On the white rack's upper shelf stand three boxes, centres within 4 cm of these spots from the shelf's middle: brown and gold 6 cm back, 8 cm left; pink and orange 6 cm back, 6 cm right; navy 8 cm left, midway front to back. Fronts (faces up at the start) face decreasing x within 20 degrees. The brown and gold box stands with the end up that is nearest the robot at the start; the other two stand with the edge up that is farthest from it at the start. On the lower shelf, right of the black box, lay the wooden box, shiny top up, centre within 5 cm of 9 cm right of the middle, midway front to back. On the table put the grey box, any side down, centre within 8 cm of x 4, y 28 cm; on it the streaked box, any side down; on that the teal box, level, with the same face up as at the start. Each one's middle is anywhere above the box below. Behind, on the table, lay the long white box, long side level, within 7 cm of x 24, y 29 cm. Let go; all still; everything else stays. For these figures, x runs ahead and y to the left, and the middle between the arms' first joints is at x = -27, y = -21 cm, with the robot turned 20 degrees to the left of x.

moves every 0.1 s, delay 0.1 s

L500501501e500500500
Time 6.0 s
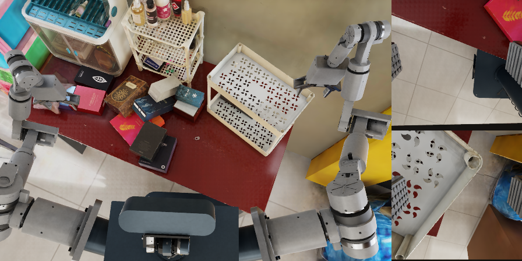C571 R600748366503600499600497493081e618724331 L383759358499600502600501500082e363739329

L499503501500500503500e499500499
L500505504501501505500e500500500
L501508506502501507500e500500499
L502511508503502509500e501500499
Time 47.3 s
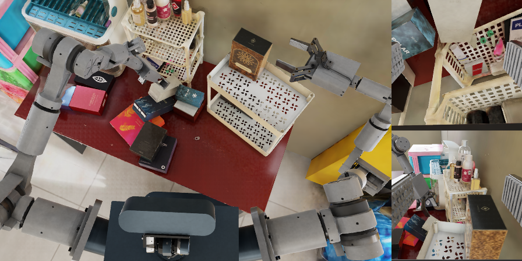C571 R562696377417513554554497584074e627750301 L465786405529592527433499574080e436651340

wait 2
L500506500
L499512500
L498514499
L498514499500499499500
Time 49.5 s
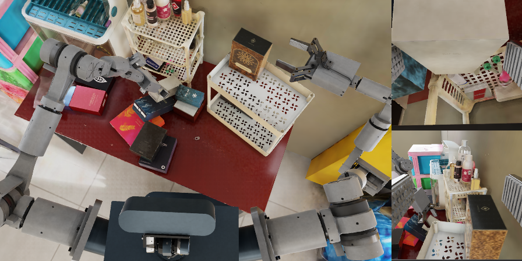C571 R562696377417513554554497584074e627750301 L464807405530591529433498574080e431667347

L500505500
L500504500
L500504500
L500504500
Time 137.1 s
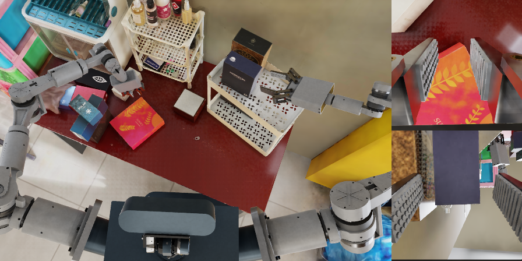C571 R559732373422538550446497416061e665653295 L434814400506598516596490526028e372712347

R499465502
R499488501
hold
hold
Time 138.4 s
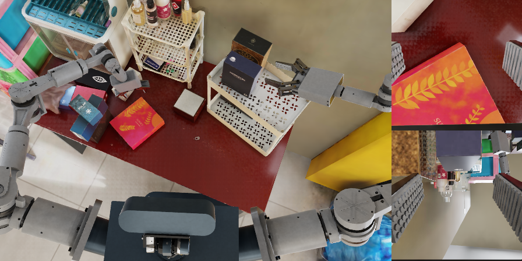C571 R559720373422537550446499416061e665645289 L434814400506598516596490526079e372712347

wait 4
L500506499
L500512498
L499515497
L499514498500499500500
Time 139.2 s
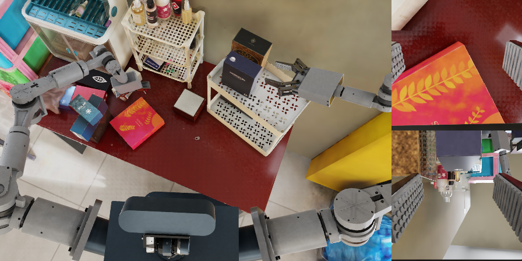C571 R559720373422537550446499416061e665645289 L435817399507598516596489526079e372714347

L499514498
L500515498
L500511498
L499511498
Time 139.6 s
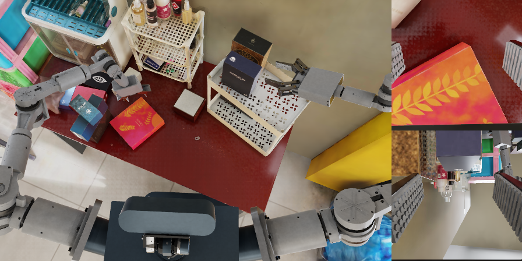C571 R559720373422537550446499416061e665645289 L435823399507598517596489527079e373717346

L499513499
L499514498
L500514498499499500500
L500514499
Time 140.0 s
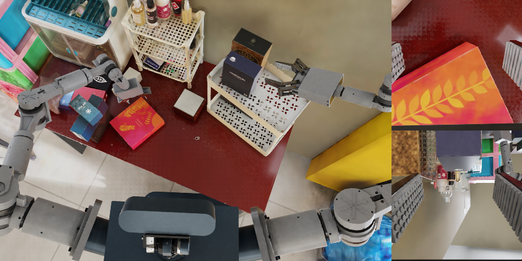C571 R559720373422537550446499416061e665645289 L435828398507598516596489527079e375720344

L500515499
L500511499
L502505493
L504501488
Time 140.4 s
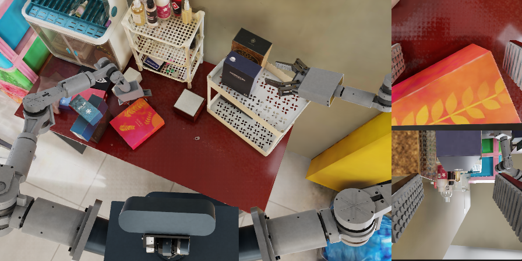C571 R559720373422537550446499416061e665645289 L434833398506599516596489528079e377722343

L505500486500501500500
L504500487
L504500486500501501500
L504500486
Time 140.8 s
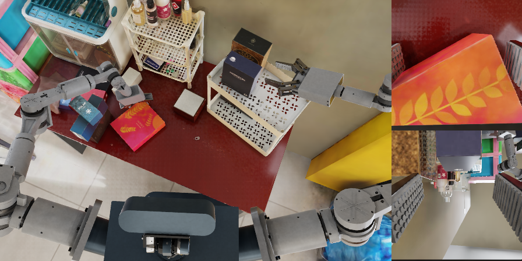C571 R559720373422537550446499416061e665645289 L436833393506598517596489526079e375722343

L505500487
L503500491
L504500491500501500500
L506500489
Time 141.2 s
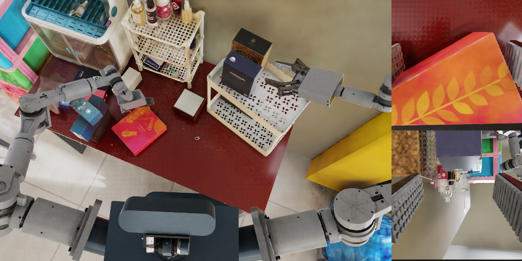C571 R559720373422537550446499416061e665645289 L438833389506598517596490526079e374722343

L506501487
L506501486
L506500487500501500500
L506500487
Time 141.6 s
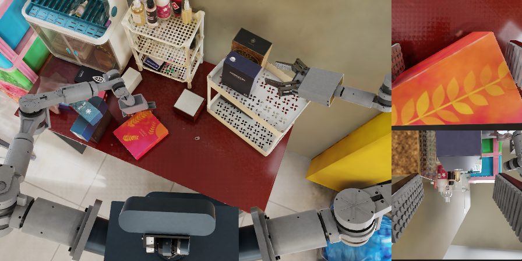C571 R559720373422537550446499416061e665645289 L440833383506598517596490525080e374722343

L507500487
L505500491
L504501490500501500500
L505501488
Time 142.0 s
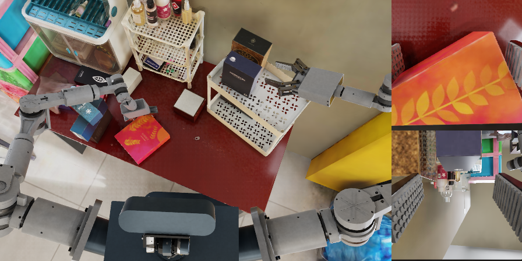C571 R559720373422537550446499416061e665645289 L442833379506598517597490524080e374723343

L507500486499501500500
L507500487
L507500487500501500500
L507500487
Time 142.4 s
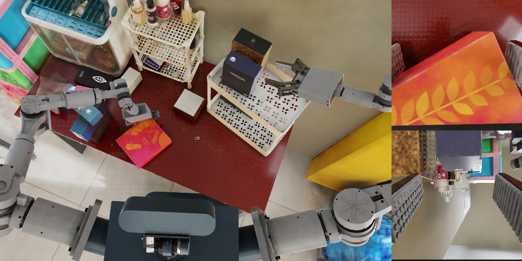C571 R559720373422537550446499416061e665645289 L444833373506598517597490522080e375723342

L507500487500502500500
L504500491
L504500491
L506500489
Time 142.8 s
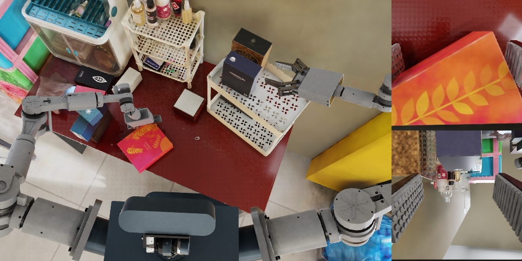C571 R559720373422537550446499416061e665645289 L447833369506598517597490521080e375724342

L507501486500501500500
L507500487500502500500
L507500487
L507500487500501500500
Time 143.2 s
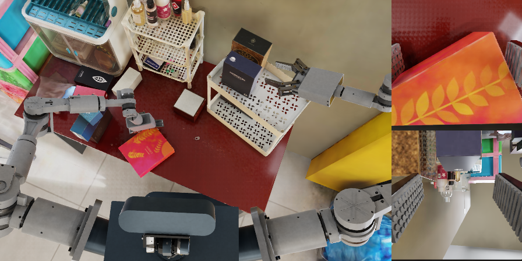C571 R559720373422537550446499416061e665645289 L449833364506598517598490519080e377725342

L507500487500502501500
L505501491
L505500491
L505500488500501500500
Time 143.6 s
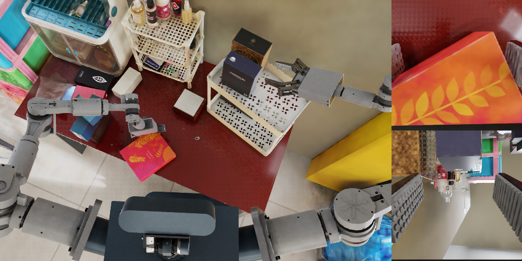C571 R559720373422537550446499416061e665645289 L451833359505598517598492517080e379726342

L507500486
L507500487500501500500
L507500486500502500500
L507501487
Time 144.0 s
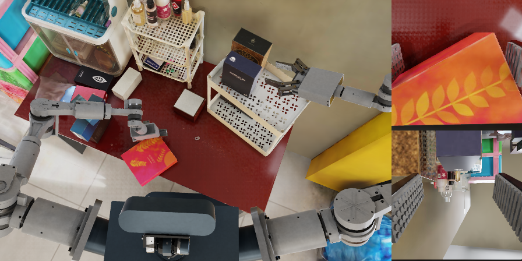C571 R559720373422537550446499416061e665645289 L453833354505598517599492515080e380727341

L507501487500502500500
L505500490
L502480501
L502460510
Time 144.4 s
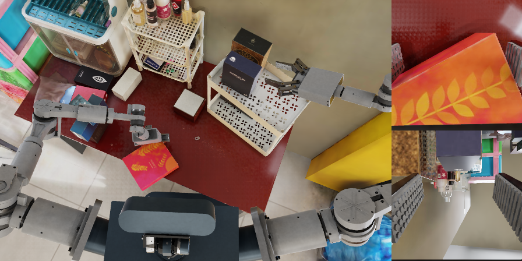C571 R559720373422537550446499416061e665645289 L455832349506599516599492513080e382727342

L503450509
L502450504
L501472502
L502493502
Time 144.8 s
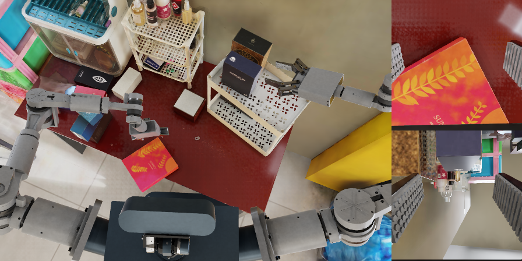C571 R559720373422537550446499416061e665645289 L456814351506598516599492512080e380719346

hold
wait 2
L497501496499497499500e496504497
L492504487495488496500e484514490
L484507476491478494500e470525479
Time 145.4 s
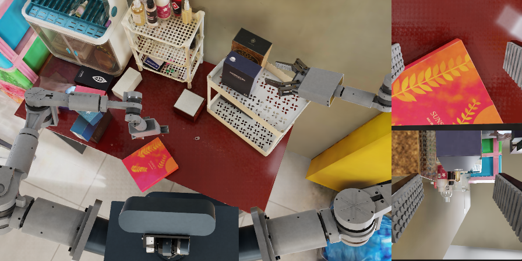C571 R559720373422537550446499416061e665645289 L456813350507599515598490517080e378719345

L475508468489470492500e458532468
L467507465487465492500e450534458
L460506467487462493500e448532451
L459503472489462495500e452525449
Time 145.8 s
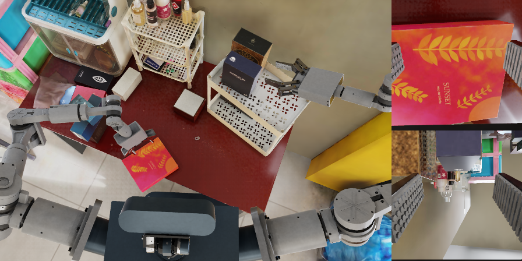C571 R559720373422537550446499416061e665645289 L444815338514599503578487562080e361731332

L458503475490466497500e458519451
L465501482493473499500e468511460
L477501489496483500500e481506475
L491500495499494500500e492502489
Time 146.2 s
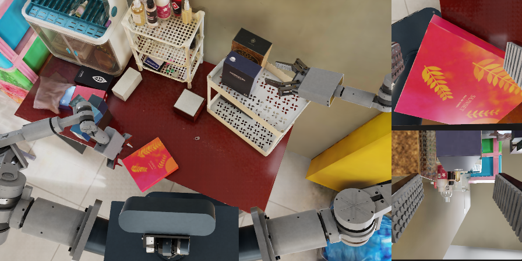C571 R559720373422537550446499416061e665645289 L428816329516599498542495591080e345738316

L498500499
hold
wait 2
L500506500
L500512500
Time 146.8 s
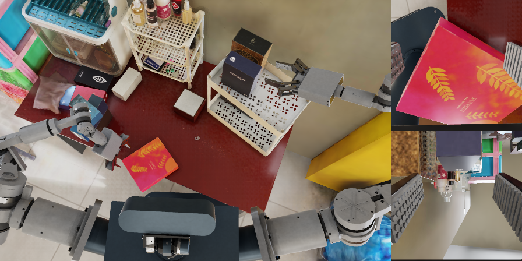C571 R559720373422537550446499416061e665645289 L427816329516599498539495592080e343739313

L499514500
L500514500
L499514500
L499510500
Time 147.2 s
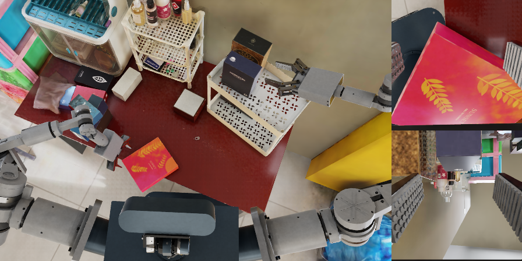C571 R559720373422537550446499416061e665645289 L427822329517599498539495592080e343741312

L500510499
L501513500
L500514499
L499514499
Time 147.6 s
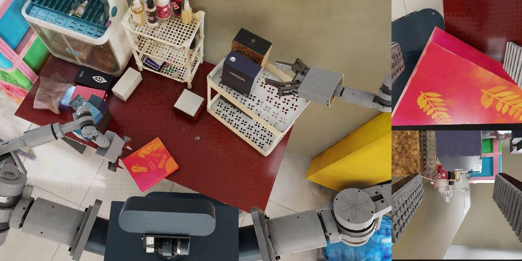C571 R559720373422537550446499416061e665645289 L427827329517599498539495592080e344742310

L499515499
L500511500
L506504498
L512501497
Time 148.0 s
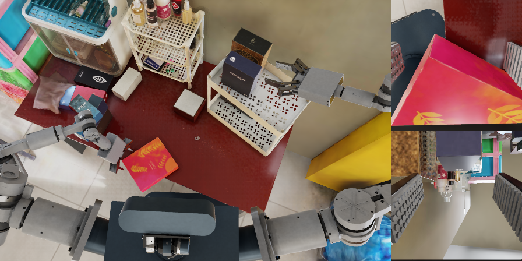C571 R559720373422537550446499416061e665645289 L427832329516599498539495592080e345744309

L514500497
L514500497
L514500497500501500500
L515499496
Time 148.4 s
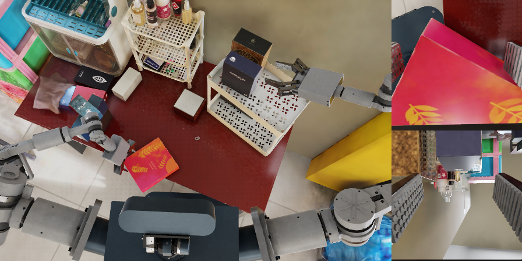C571 R559720373422537550446499416061e665645289 L431833327515599498538496592080e349746310

L513499497
L513500498500502499500
L514500498
L514500497500502500500
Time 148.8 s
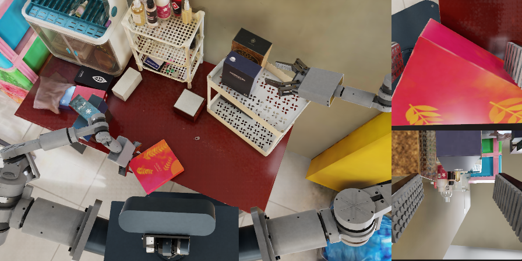C571 R559720373422537550446499416061e665645289 L437833326516599497540496592080e353747311

L515500496501503500500
L515500497
L515500497500502500500
L513499497
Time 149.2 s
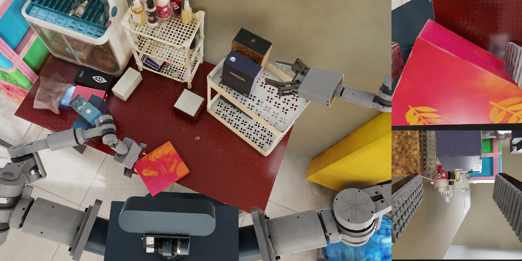C571 R559720373422537550446499416061e665645289 L442833325516599498543495590080e358749313

L502479500
L491460501
L494454502
L499454503
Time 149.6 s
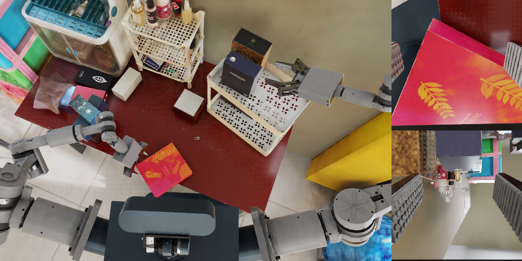C571 R559720373422537550446499416061e665645289 L443822323516599497544496590080e359747316

L501473503
L502493501
hold
hold
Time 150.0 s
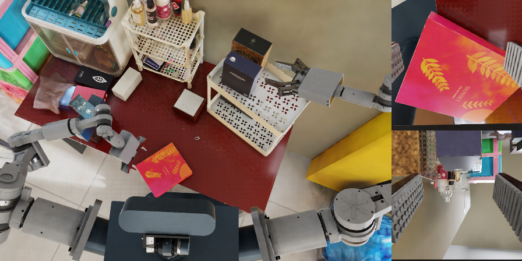C571 R559720373422537550446499416061e665645289 L444812325517599498544494590080e360744320

hold
L503501502500502500500e501498502
L510504505500506499500e506495509
L517507510500511499500e512490518
L524508519500515499500e520484527
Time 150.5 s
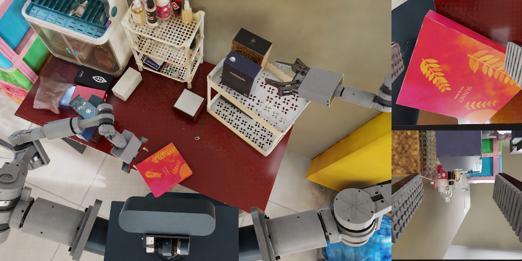C571 R559720373422537550446499416061e665645289 L446813325517598496550495587080e361742323

L529509528501517499500e525479532
L532508538504517499500e530473535
L533506548506517499500e532468535
L533501563509516498500e535463534
